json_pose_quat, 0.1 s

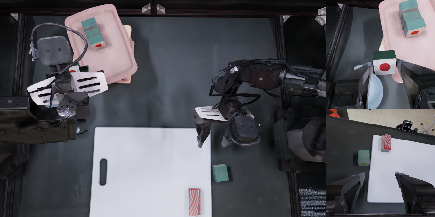R -8 -159 101, -75 14 -64, 1 98 20, 58. L 169 196 179, 65 23 -72, 23 -97 -10, 36. Camera 2 -2 728, 14 -4 -99, -1 -100 4
{"right": {"position": [-0.008, -0.159, 0.101], "rotation": [0.412, 0.040, -0.905, -0.094], "gripper": 0.058}, "left": {"position": [0.169, 0.196, 0.179], "rotation": [0.090, -0.923, -0.092, -0.363], "gripper": 0.036}}

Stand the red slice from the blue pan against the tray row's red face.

{"right": {"position": [-0.039, -0.179, 0.079], "rotation": [0.443, 0.038, -0.895, -0.029], "gripper": 0.059}, "left": {"position": [0.182, 0.180, 0.187], "rotation": [0.092, -0.898, -0.104, -0.418], "gripper": 0.000}}
